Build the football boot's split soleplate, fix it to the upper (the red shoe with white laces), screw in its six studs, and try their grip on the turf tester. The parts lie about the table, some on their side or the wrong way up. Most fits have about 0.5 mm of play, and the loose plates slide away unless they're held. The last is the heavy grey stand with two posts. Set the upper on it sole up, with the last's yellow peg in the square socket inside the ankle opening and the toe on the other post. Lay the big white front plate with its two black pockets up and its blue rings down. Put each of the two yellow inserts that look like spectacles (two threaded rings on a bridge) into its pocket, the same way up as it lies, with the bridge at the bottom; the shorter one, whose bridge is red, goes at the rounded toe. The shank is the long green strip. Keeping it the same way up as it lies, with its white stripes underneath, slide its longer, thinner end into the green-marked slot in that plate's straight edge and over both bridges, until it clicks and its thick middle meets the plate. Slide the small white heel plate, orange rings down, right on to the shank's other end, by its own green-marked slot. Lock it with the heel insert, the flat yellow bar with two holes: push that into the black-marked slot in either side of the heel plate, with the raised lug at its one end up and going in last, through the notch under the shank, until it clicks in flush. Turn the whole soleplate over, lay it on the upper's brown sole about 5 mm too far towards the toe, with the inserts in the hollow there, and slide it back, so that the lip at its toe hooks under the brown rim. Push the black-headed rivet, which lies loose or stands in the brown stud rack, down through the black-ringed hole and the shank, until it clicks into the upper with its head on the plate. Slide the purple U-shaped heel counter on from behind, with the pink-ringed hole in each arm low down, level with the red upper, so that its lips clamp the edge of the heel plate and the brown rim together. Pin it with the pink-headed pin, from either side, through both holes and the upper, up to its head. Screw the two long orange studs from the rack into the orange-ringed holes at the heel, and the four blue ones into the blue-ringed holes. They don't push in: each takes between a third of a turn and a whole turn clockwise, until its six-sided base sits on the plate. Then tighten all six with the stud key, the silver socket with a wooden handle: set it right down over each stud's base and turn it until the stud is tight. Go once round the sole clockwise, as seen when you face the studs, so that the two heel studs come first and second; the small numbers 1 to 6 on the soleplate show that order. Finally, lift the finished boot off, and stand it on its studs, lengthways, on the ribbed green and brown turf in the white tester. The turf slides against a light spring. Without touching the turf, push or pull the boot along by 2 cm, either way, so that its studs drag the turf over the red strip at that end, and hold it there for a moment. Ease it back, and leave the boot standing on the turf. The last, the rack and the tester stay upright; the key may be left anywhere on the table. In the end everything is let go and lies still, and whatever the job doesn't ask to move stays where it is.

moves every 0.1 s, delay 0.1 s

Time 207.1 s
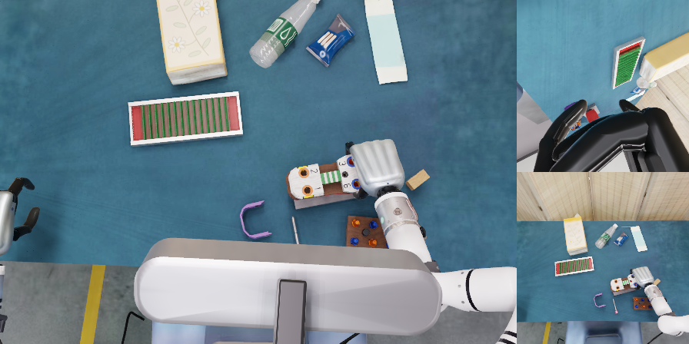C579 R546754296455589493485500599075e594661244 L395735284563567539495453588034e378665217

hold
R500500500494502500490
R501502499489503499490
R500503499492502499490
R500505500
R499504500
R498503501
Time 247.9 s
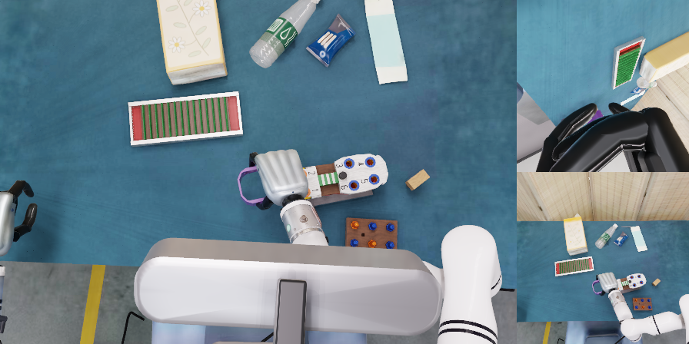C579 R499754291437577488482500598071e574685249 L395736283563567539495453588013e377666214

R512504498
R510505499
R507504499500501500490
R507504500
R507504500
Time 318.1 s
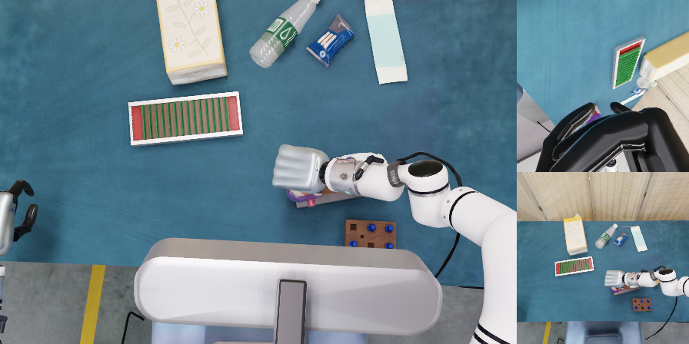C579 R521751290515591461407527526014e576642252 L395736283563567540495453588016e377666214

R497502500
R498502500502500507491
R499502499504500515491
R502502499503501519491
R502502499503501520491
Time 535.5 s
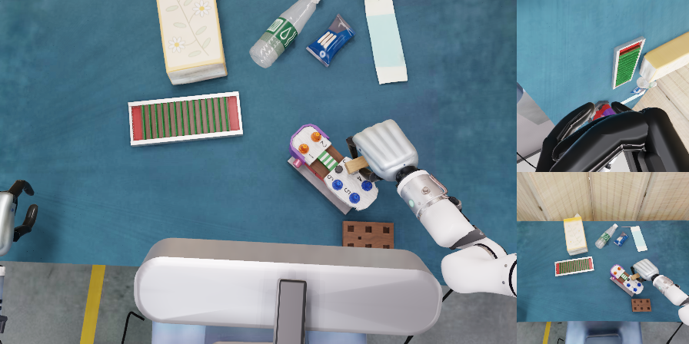C579 R547743299454586480459499591021e594643241 L395736283563567540495453588017e377666214

R502502500
R502502500
R502502500
R502502500
R502502500
R502502500
R502502500
R502502499499507500490
R502502499499513500490
R502502500499517500490
R503502500499518500490
R503502500499511501490
R503502500499504501490
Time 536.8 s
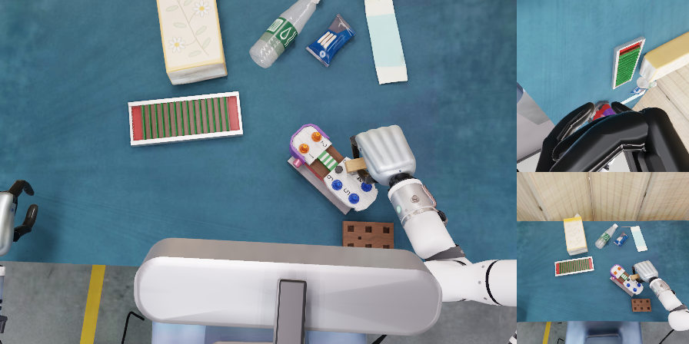C579 R547743299451587490478499598021e590644245 L395736283563567540495453588017e377666214

R502502500
R502502500
R502502500
R502502500
R502502500
R502502500
R502502500
R502502500
R502502500
R502502500
R502502500
R502502500499507500490
R502502500499513500490
R502502500499510500490
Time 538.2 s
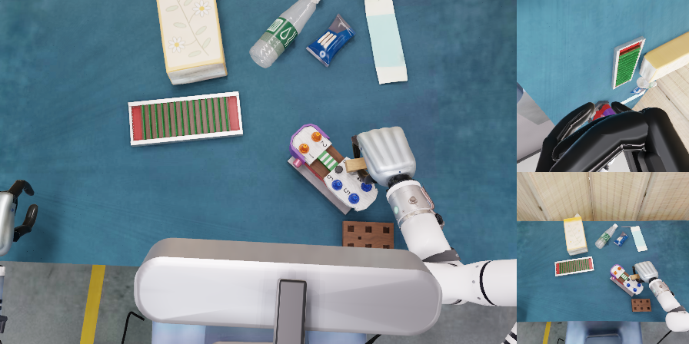C579 R547743299450586493485499599021e589645246 L395736283563567540495453588017e377666214

R502502500500504500490
R502502500
R502502500
R502502500
R502502500
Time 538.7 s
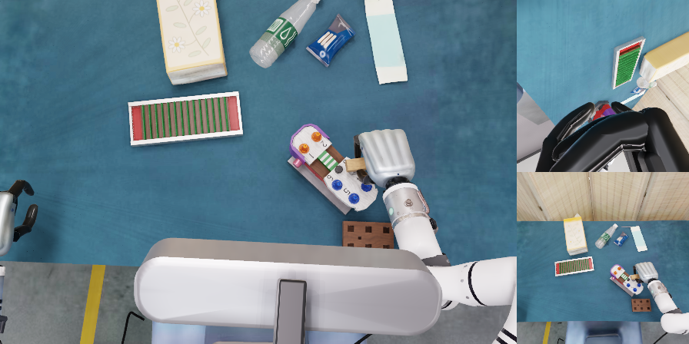C579 R547743299449586496491499600021e586646248 L395736283563567540495453588017e377666214

R502502500
R502502500
R502502500
R502502500
R502502500
R502502500
R502502500
R502502499499507500490
R502502499499513500490
R502502499499509500490
R502502499499503500490
R502502499
R502502499
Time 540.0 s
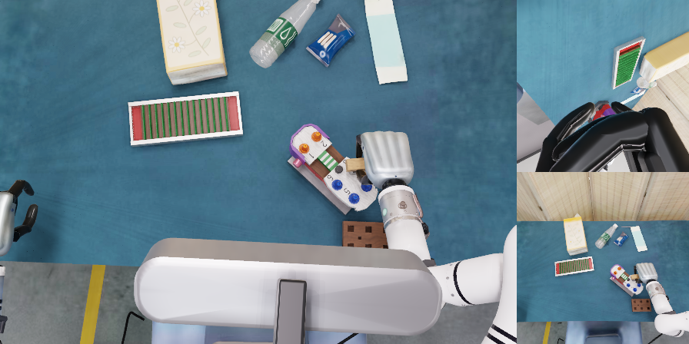C579 R547743299449586501501499600021e583648250 L395736283563567540495453588017e377666214

R502502499
R502502499
R502502499
R502502499
R502502499
R502502499
R502502499
R502502499
R502502499
R502502499499507500490
R502502499499513500490
R502502499500510499490
R502502499500504499490
R502502499
R502502499
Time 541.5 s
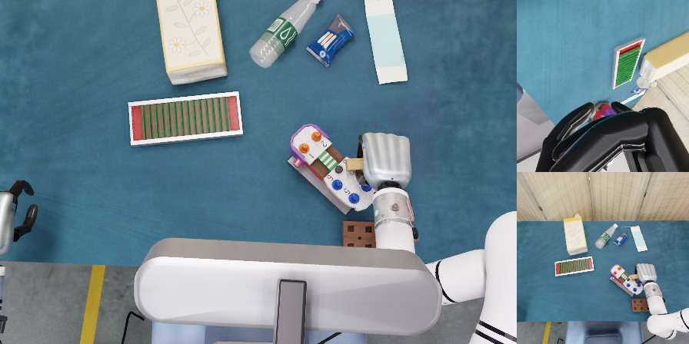C579 R547743299450586507511498599021e579651253 L395736283563567540495453588017e377666214

R502502499
R502502499
R502502499
R502502499
R502502499
R502502499
R502502499
R502502499
R502502499
R502502499499507500490
R502502499499513500490
R502502499499509500490
R502502499499504500490
R502502499
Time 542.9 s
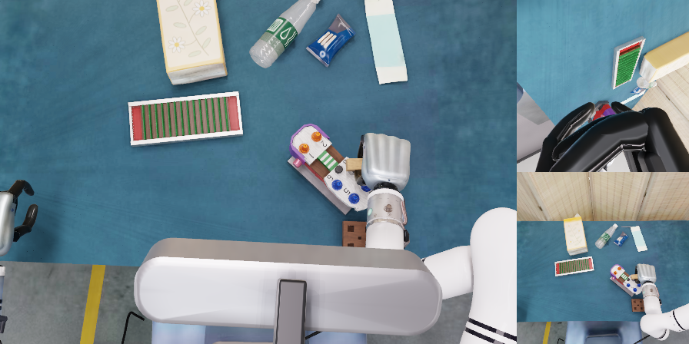C579 R547743299451586512521499598021e576653254 L395736283563567540495453588017e377666214

R502502499
R502502499
R502502499
R502502499
R502502499
R502502499
R502502499
R502502499
R502502499
R502502499
R502502499499495500490
R502502499499488500490
R502502499499485500490
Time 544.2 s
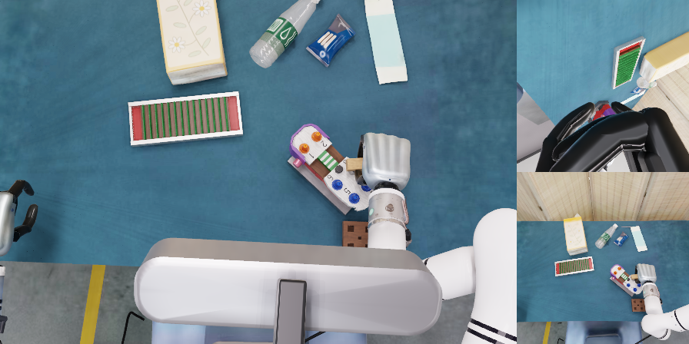C579 R547743299451586511519499598022e577652254 L395736283563567540495453588017e377666214

R502502499499485500490
R502502499499492500490
R502502499
R501497498
R501491498
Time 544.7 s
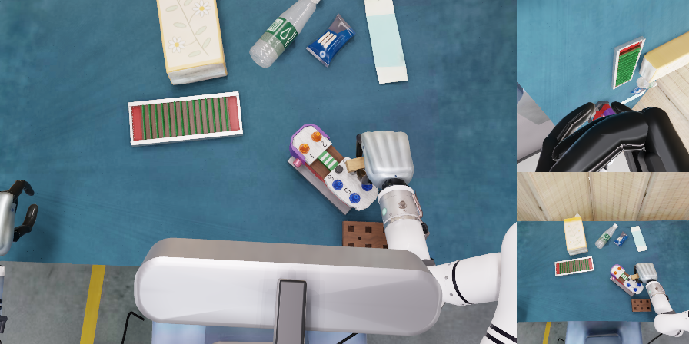C579 R547743299449586501501499600022e583647250 L395736283563567540495453588017e377666214

R502483500
R502477502
R504483499501494500490
R508489496502487500490
R512494492502485499490
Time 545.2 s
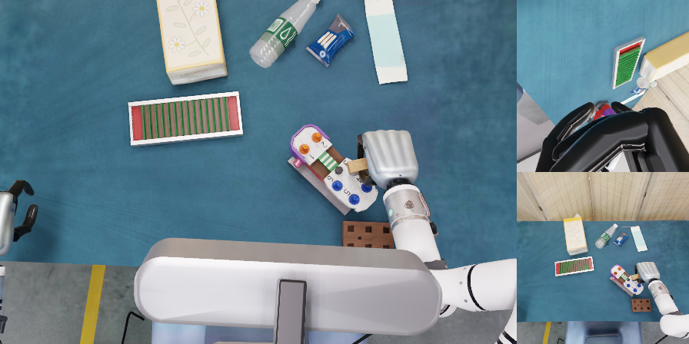C579 R547737297449586498497501600021e585640247 L395736283563567540495453588017e377666214

R512495493502485499490
R508496498501491499490
R508496498501492499490
R506495497502491500490
R510495497502491499490
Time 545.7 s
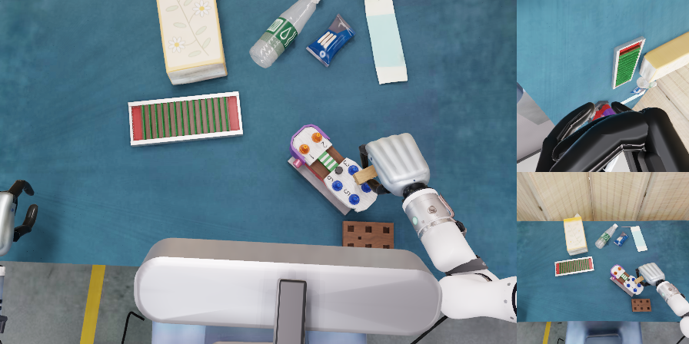C579 R550736292451586486473500596021e594636238 L395736283563567540495453588017e377666214

R506496500501494499490
R506498501502495499490
R505500500502494500490
R506502499501494499490
R505500500502495499490
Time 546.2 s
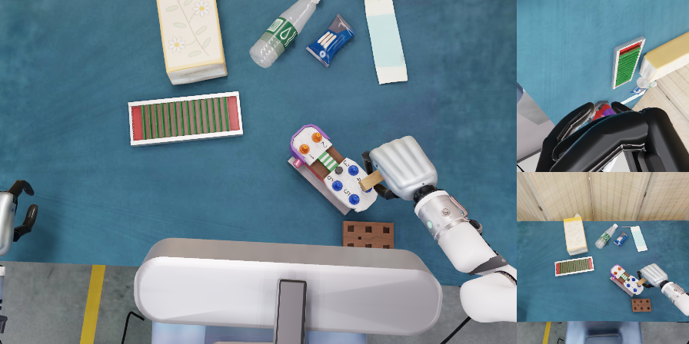C579 R552737290452586481463500593021e598635234 L395736283563567540495453588017e377666214

R503498502502497500490
R502497504
R501497505
R501497504
R501496504
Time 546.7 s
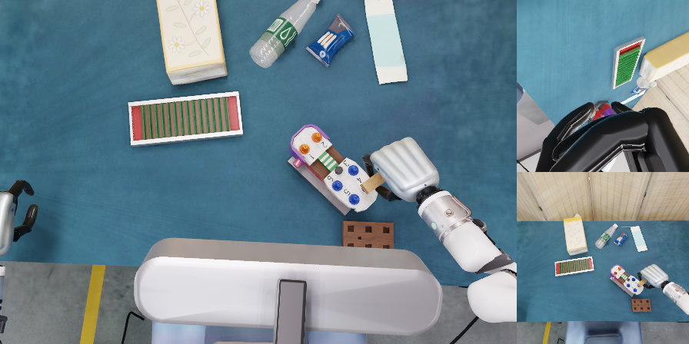C579 R553737289454586479458500591021e599636232 L395736283563567540495453588017e377666214

R501497503
R501498502
hold
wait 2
R501503501500504499490
R501507501499506498490
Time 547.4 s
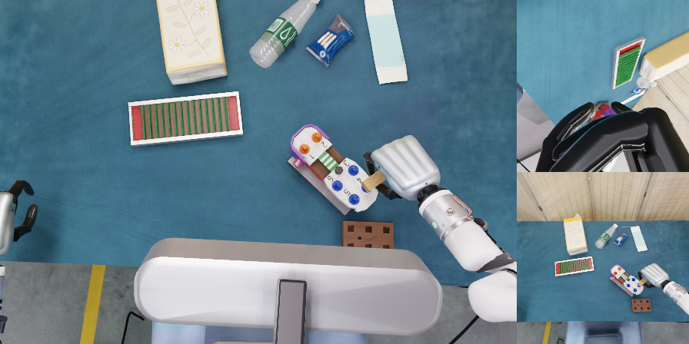C579 R553737290454586480458499591021e599635232 L395736283563567540495453588017e377666214

R499510498498508499490
R500510498499508499490
R499506498499505500490
R499506499
R500507499
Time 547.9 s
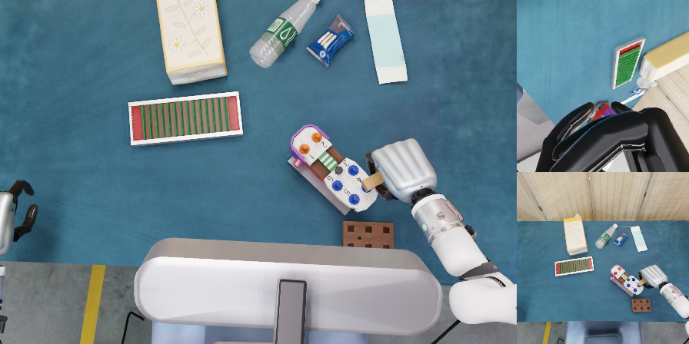C579 R554740290454588485469500595021e597638236 L395736283563567540495453588017e377666214

R500506498499500500508
R501503499
hold
hold
hold
